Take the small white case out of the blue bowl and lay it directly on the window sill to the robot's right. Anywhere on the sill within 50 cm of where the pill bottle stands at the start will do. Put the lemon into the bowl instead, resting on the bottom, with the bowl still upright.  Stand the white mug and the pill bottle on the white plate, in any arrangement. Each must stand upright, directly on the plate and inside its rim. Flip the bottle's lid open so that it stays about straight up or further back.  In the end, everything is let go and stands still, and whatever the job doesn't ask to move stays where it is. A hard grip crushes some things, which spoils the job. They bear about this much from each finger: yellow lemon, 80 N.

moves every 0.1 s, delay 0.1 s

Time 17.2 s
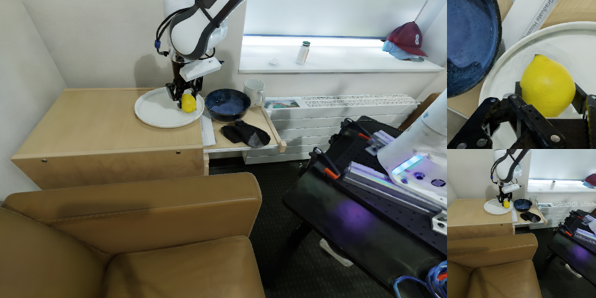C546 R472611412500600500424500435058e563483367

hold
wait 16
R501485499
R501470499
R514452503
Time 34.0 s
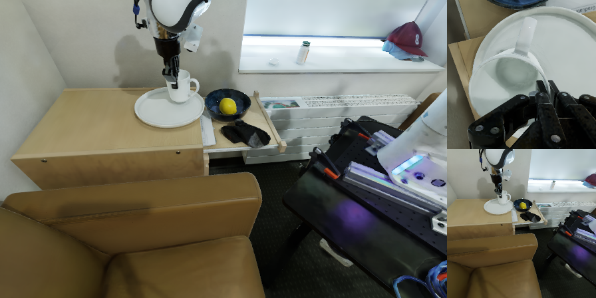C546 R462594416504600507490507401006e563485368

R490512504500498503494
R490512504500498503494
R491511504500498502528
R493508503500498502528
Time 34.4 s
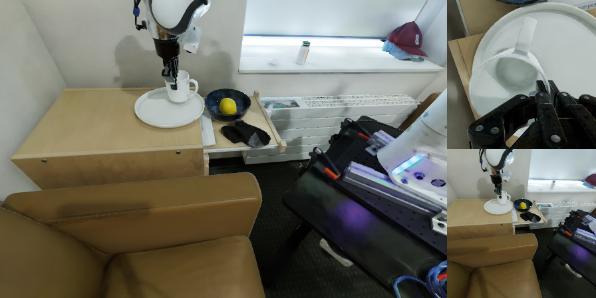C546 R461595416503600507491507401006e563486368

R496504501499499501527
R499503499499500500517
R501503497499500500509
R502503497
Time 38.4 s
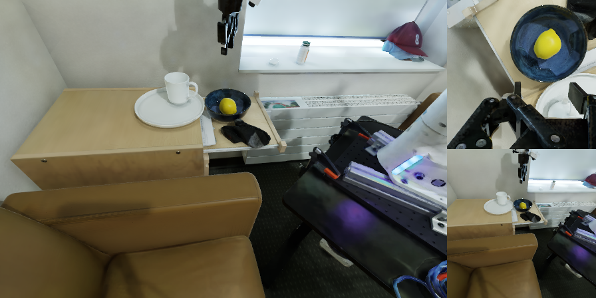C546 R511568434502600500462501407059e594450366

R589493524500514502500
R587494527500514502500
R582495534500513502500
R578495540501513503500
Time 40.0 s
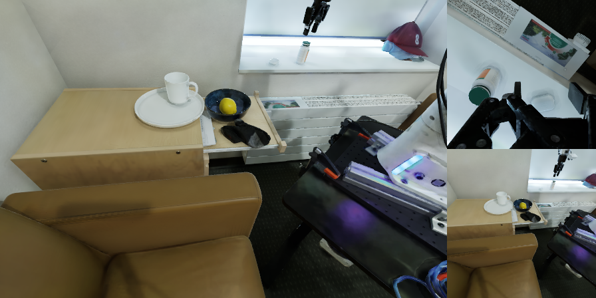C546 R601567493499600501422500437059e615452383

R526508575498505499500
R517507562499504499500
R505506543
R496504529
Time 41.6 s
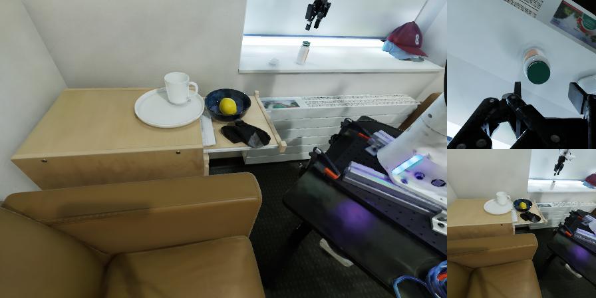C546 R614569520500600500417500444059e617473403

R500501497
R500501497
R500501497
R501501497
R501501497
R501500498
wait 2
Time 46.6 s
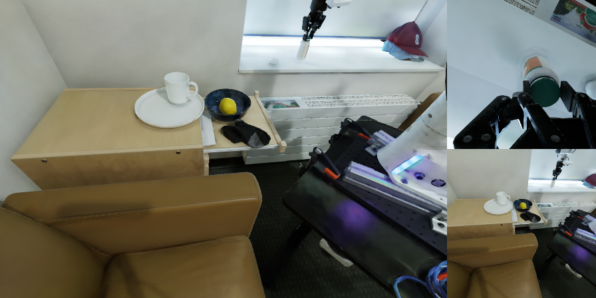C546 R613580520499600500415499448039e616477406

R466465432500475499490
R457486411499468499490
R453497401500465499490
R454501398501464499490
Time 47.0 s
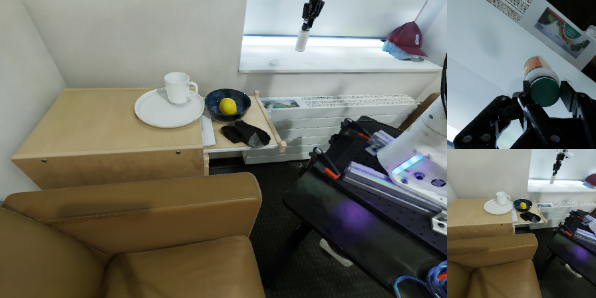C546 R601566507499600499428499430039e614462394

R456500397502464500490
R458498399502463501490
R460497401503463501490
R459496405503462501490
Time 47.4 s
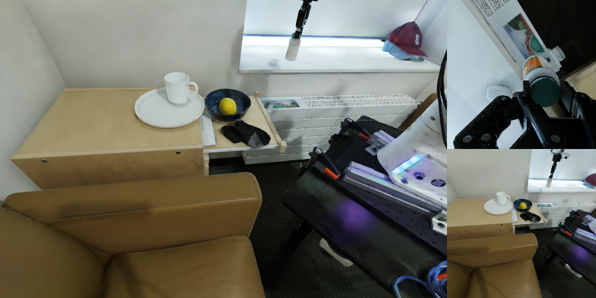C546 R583566480500600497457497410039e613449378

R457496408504461501490
R452497413504460502490
R449497417504459502490
R445498423503458502490
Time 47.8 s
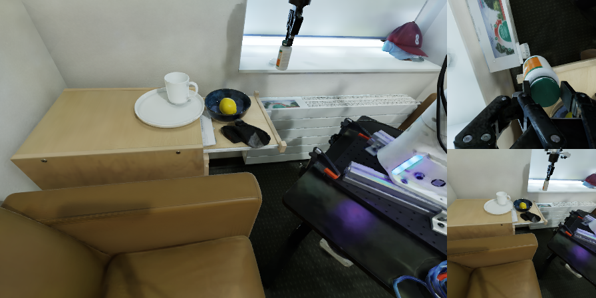C546 R566566454501600497494497400039e615441365

R443498429503458502490
R438499437503457502490
R434500443504455502490
R430501447503454502490
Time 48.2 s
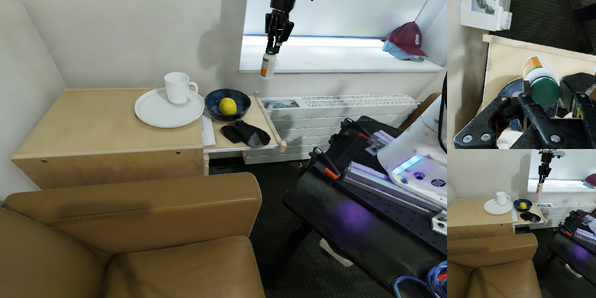C546 R545565431501600497535496406039e614439357

R427502450503454502490
R423504453502454502490
R420507456502453502490
R418509457501453501490
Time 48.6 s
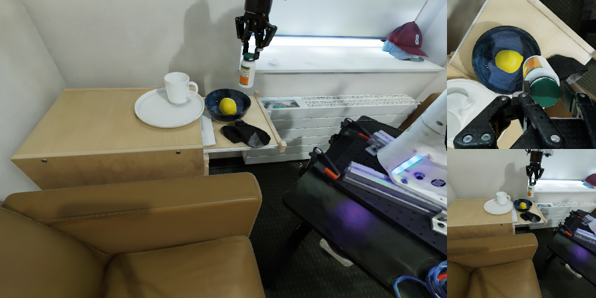C546 R523564413501600499573499432039e608440355

R416511457501453501490
R416512458500453500490
R415513460500452499490
R417517473500459499490
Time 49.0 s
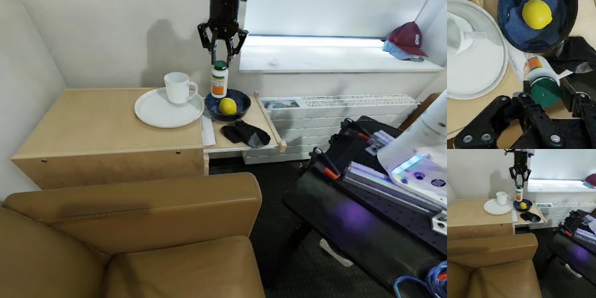C546 R499565397500600500596500473039e598445357

R419521485500466500490
R424527507500478500490
R428533524500487499490
R437542533500493499490
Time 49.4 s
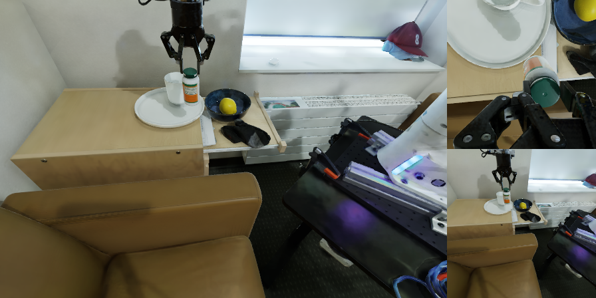C546 R477568391500600500600500503039e584455362

R444550535500496499490
R460552525500497500490
R473550515501497500490
R483539507501497500490
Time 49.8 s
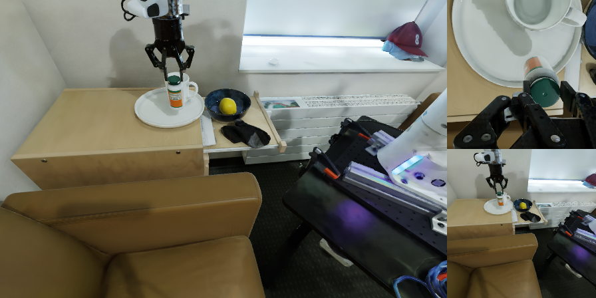C546 R465580399500600498600500505039e572470368

R487527503502496500490
R489519503502496501490
R491516503503496502490
R492512503503497502490
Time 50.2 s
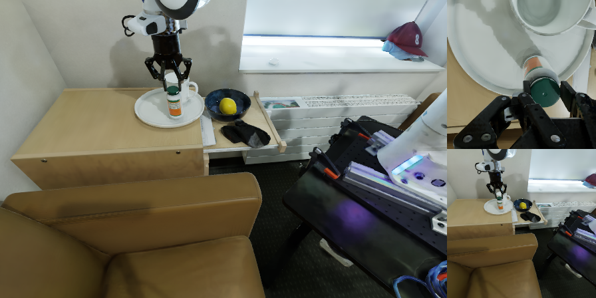C546 R463588400502600497600498505039e569477370

R493510504502497502490
R493508503502497502490
R493507503502497502490
R493507503502497502490
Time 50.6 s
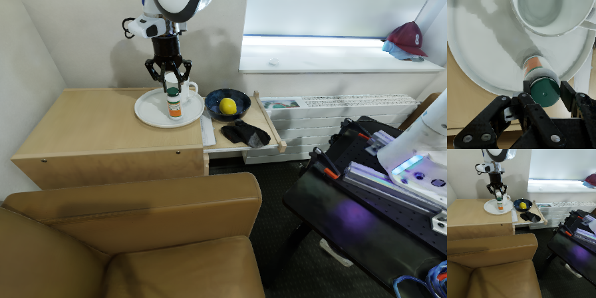C546 R463589400502600497600498505039e568477370

R493507503502497502490
R494506502502497501523
R496504501502498501523
R498502501501499500523
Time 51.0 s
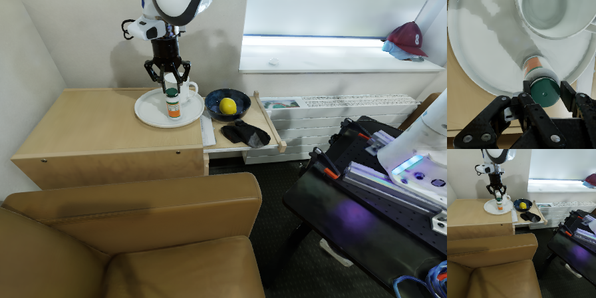C546 R462590400501600499600499507039e568478370

R499502500500500500516
R501499501500500500507
R501497501
R501495500
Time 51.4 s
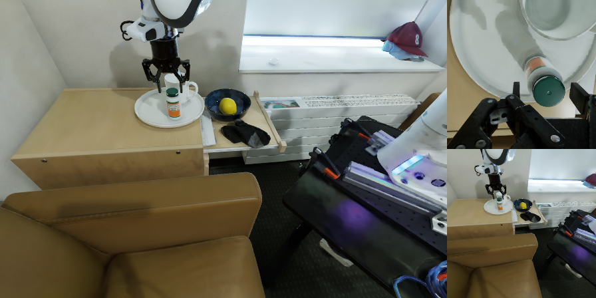C546 R461591401500600500600500508062e567479369

R501493500
R502494499
R503495499
R504496498
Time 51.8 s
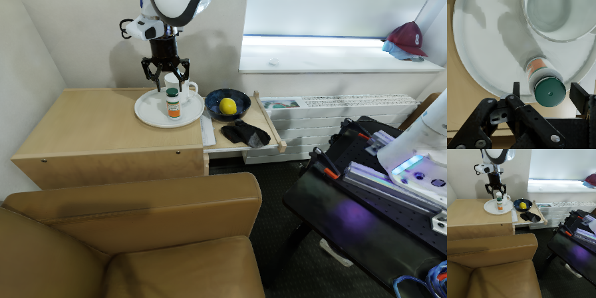C546 R460590401500600500600500508062e567479369

R504496498
R504496498
R504496498
R504496498
R504496498
R504497498
R505498498
R505500498
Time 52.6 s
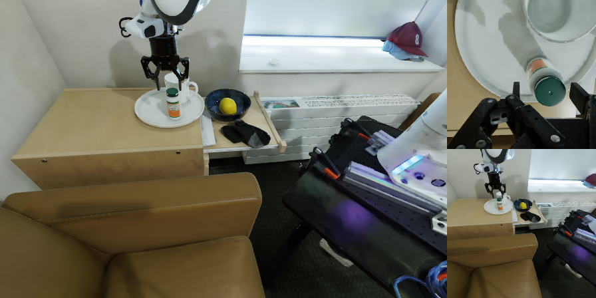C546 R460589401499600500600501508062e567478369

R504500498
R503501498
R502500498
hold
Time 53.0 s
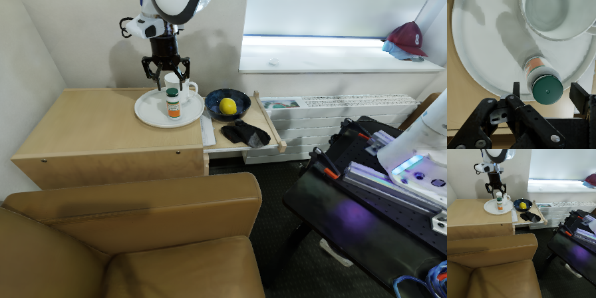C546 R461589401500600500600500508062e567478369

hold
hold
hold
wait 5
R502500499500501500490
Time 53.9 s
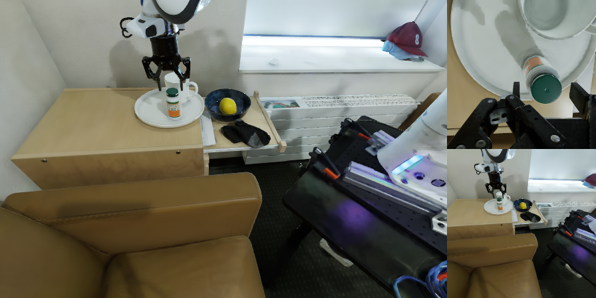C546 R461589401500600500600500508062e568477369

R504500497500501500490
R504500497500501500493
R503499498
hold
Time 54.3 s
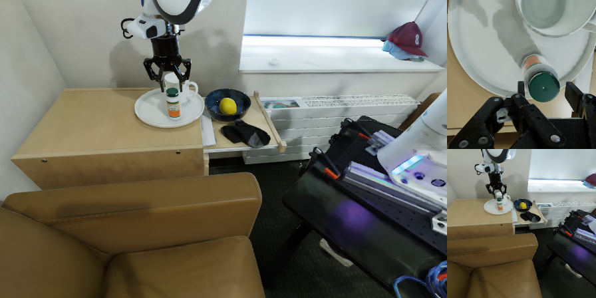C546 R462589400501600499600499508052e568477369

hold
hold
hold
hold
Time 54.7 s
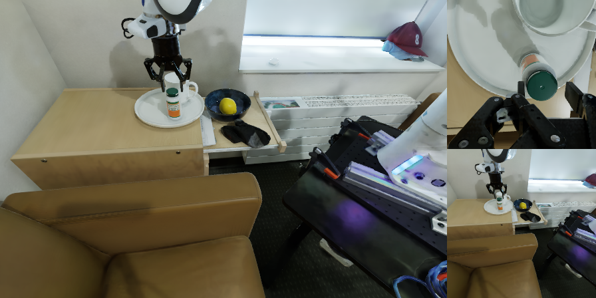C546 R463589400501600499600499508052e568476369

R498500500
R498500500500500501479
R498500500500500501479
R498500500500500501482
R499500500500500500491
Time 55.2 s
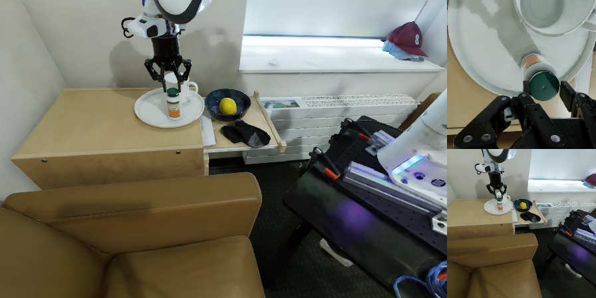C546 R463589400501600500600499507039e568476369

R499500500500500500493
R499500500500500500493
R499500500500500500493
hold
R499499500503500501490
R499498500506500501490
R500496500512500501490
R502495501518499501490
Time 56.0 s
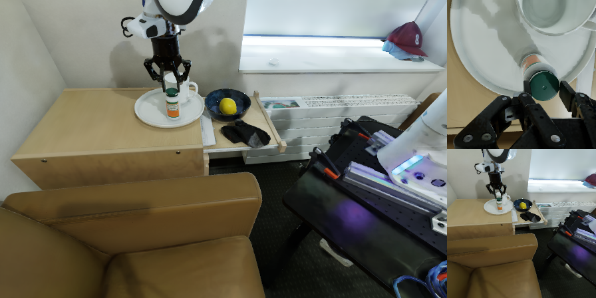C546 R462589399499600501600501507038e568475368

R503494501523499501490
R504493500526499501490
R504493500527499501490
R505493501527499502490
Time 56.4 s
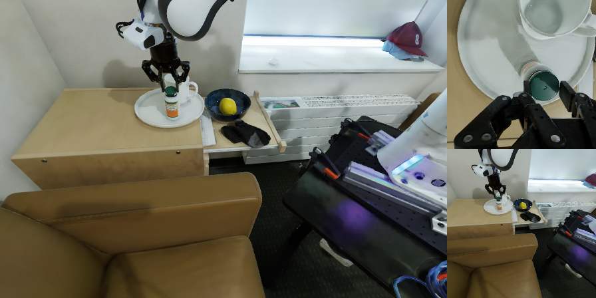C546 R461588399498598521600501507038e568472361

R505492502527500502490
R505492502528500502490
R504492502528500502490
R502492501528499502490
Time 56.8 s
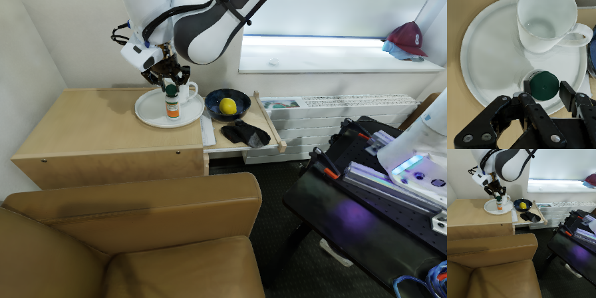C546 R462587398497590543600500507038e566470352

R501492501527499502490
R501492502528499502490
R500492503529500502490
R497492503530500502490
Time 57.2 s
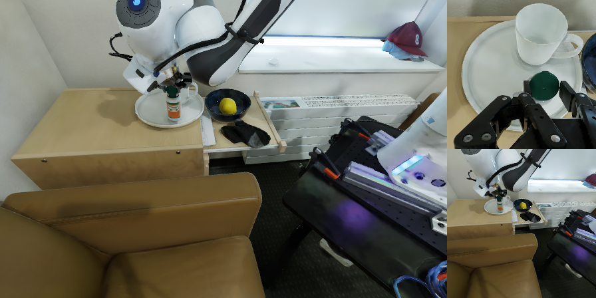C546 R464586397495575566600500508038e564470341

R495492502530500502490
R493492502530500503490
R491492501531500503490
R489493501531499503490
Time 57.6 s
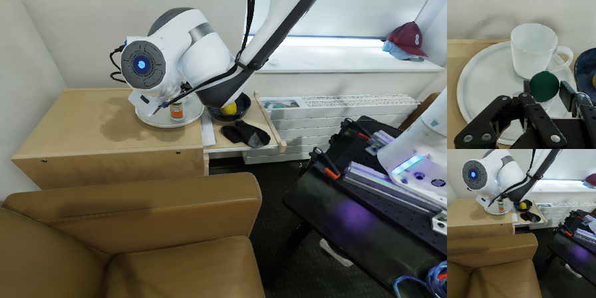C546 R466585396495556583600499507038e562474332

R487493500532499504490
R485493499532498504490
R484493498532498504490
R483494497532498504490
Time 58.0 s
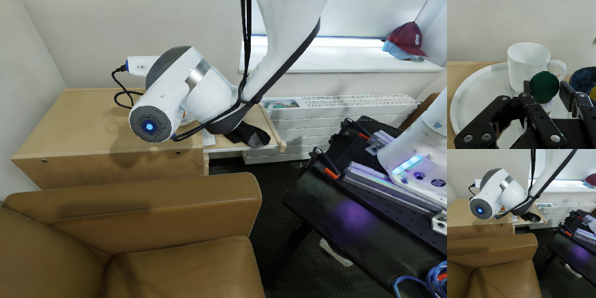C546 R467584396495533594600499506038e558482323

R483494496532498504490
R482495495532497505490
R482495493531497505490
R481495492529496504490
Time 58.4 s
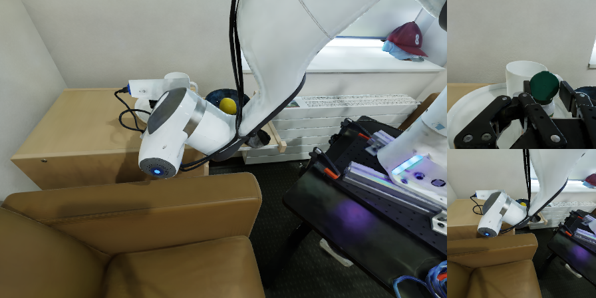C546 R468584396495510599600498505038e555493316

R481495491525496504490
R481496491521496504490
R482496491515496504490
R483496491510496503490
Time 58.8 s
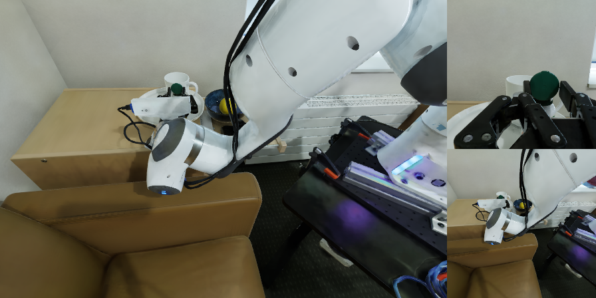C546 R467584396495489599600498505038e553506312

R483495490507496503490
R484495490505496503490
R485495490505497502490
R486495490505497502490
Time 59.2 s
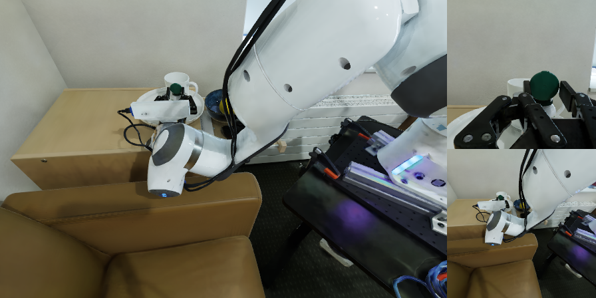C546 R466584396495484599600498505038e553511312

R488495491505497502490
R492495494504498502490
R496496496503499501490
R498496498
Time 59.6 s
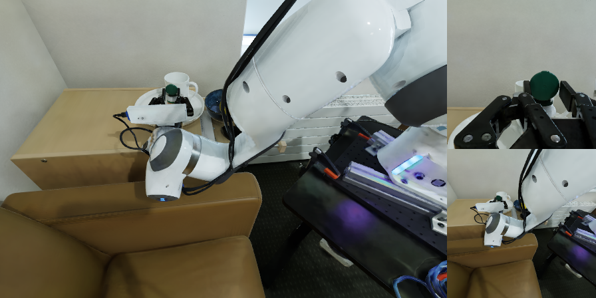C546 R463584395492481598600499508038e553513312

R500496500
R501497501
R501498501
hold
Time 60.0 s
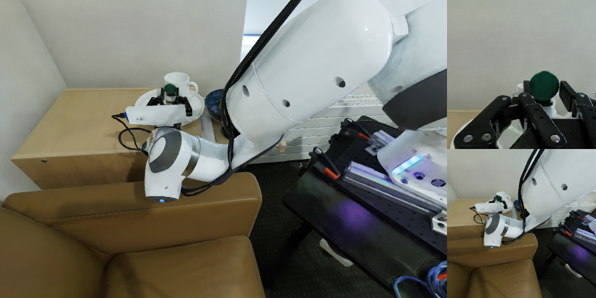C546 R463583394492479597600500508038e553514312

hold
hold
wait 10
R501500500499500500526
R501500500499500500526
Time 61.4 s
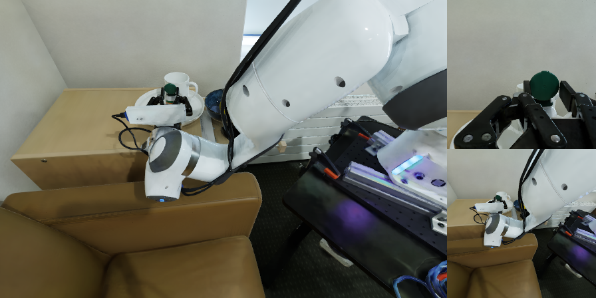C546 R463583394492479597600500508038e553514312

R501500499499500500525
R501501499499500500516
R501502492499500500515
R501503485499500500507
